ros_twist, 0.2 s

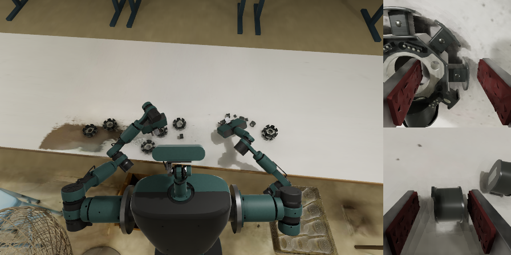R 541 -225 28, 69 36 -63, 46 -89 0, 39. L 481 183 22, 1 0 -100, -42 91 0, 43. Camera -111 -43 1155, 48 1 -88, -1 -100 -1

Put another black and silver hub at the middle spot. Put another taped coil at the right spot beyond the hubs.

right_twist: {linear: {x: 0.009, y: 0.010, z: -0.030}, angular: {x: 0.00, y: 0.00, z: 0.01}}
right_gripper: {position: 0.039}
left_twist: {linear: {x: 0.001, y: 0.005, z: -0.026}, angular: {x: 0.00, y: -0.01, z: 0.00}}
left_gripper: {position: 0.043}
